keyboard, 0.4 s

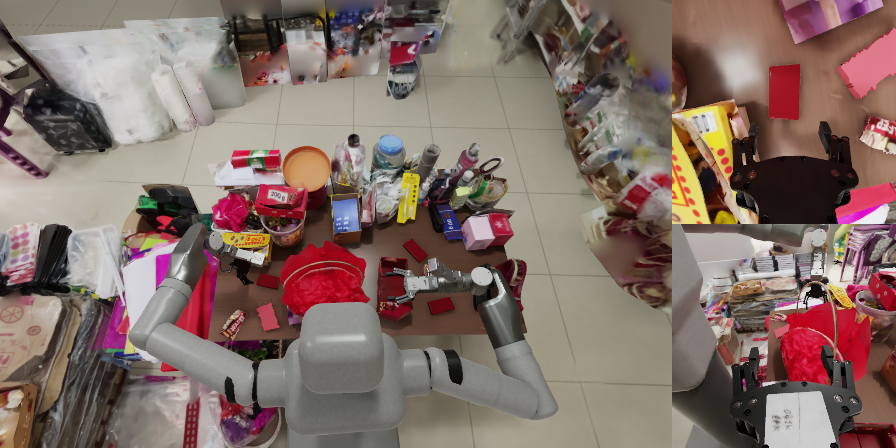R 161 1027 365, -99 13 0, 0 5 100, 70. L -318 1242 497, 40 92 -6, -20 3 -98, 69. Camera 1334, -1 87 49, 100 1 0

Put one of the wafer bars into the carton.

L> d13 f29 s17 i4 q3 j6
